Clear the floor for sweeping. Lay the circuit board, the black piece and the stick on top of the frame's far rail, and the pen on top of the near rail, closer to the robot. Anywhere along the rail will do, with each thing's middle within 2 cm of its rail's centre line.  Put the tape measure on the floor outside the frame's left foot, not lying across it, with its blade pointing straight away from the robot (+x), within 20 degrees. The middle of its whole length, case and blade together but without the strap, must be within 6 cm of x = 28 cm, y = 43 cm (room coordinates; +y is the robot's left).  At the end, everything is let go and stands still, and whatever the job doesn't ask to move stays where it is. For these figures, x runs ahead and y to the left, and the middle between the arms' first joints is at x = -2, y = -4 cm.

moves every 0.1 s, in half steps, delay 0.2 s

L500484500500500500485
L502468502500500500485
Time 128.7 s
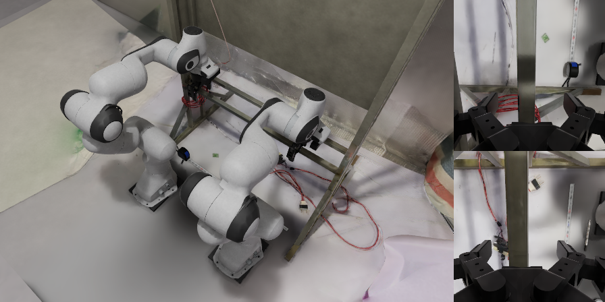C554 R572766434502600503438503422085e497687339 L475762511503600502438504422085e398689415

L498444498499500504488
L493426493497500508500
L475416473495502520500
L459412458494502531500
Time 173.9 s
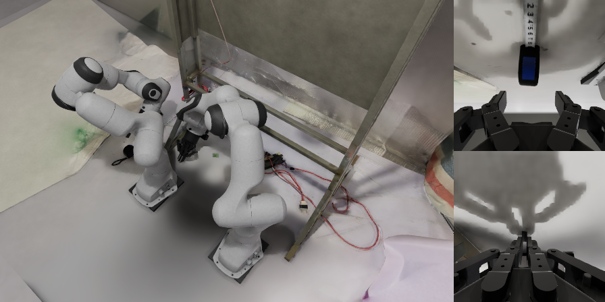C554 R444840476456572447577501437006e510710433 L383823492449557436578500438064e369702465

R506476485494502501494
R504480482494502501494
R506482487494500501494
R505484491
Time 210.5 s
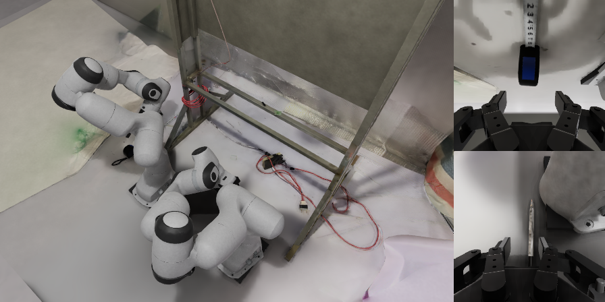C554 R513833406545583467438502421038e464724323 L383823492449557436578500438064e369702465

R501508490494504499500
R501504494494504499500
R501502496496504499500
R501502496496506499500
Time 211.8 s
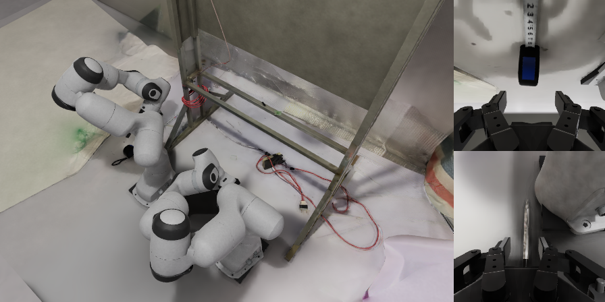C554 R513835404544582464437500422038e462724325 L383823492449557436578500438064e369702465

hold
R504510501
R504522499
R504530501
R501534504
R501530510
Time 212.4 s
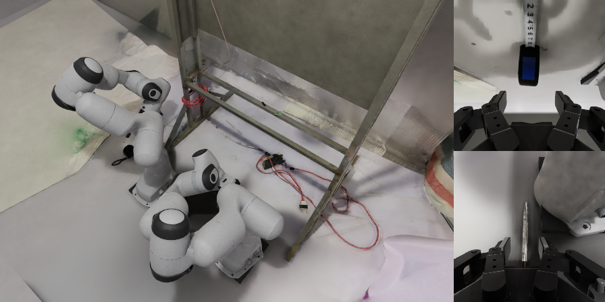C554 R513836403545581463437499422038e462725326 L383823492449557436578500438064e369702465

R500526512e485516510
R500520514e487516504
R500516514506498503500
R502512516506498501500
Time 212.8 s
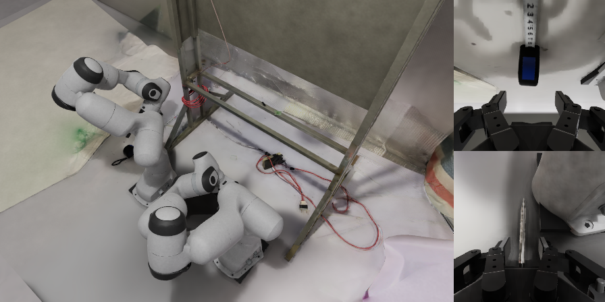C554 R513840402545580461436498423038e460726328 L383823492449557436578500438064e369702465

R502510516506498501500
R504508517506498501500
R504508517506498501500
R504506517506498501462
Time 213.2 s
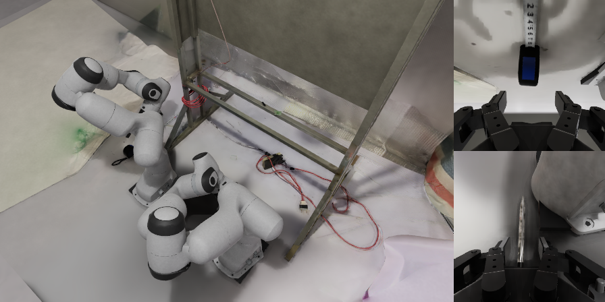C554 R513841402545580461437498423038e459727328 L383823492449557436578500438064e369702465

R504506515506498501462
R502504512506498501466
R503504508504498501475
R501502504502498500485
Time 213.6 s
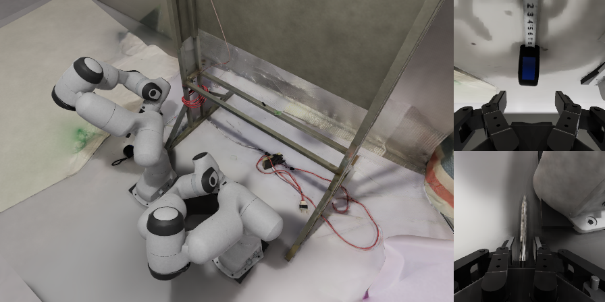C554 R513841403545581462437499422020e459728328 L383823492449557436578500438064e369702465

R502502502502500500492
R502502502502500500492
R500502502502500500492
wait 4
R500496500
R500490500
R500468500
R500446500e529494462
R500446498e529496462
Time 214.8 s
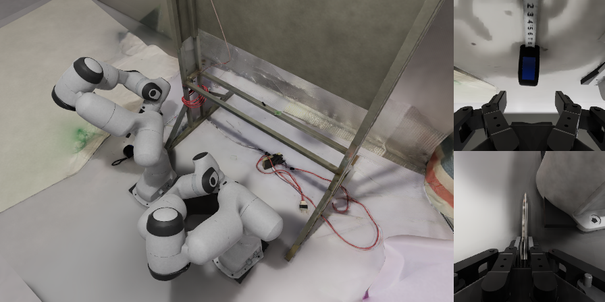C554 R513841404545582464437500422008e459728327 L383823492449557436578500438064e369702465

R502456488
R505470480494500497492
R505478478492500497492
R505480480492500497492
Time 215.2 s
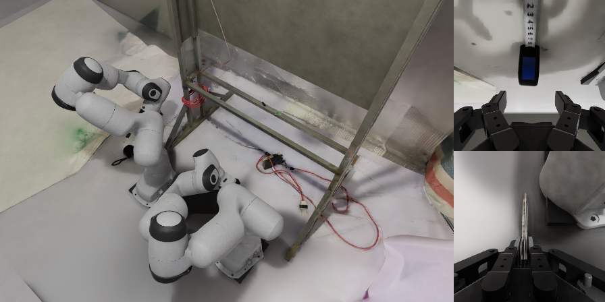C554 R513837407544584467438501422008e461728325 L383823492449557436578500438064e369702465

R503480480492502497492
R502482484494500497492
R502488488
R501494494
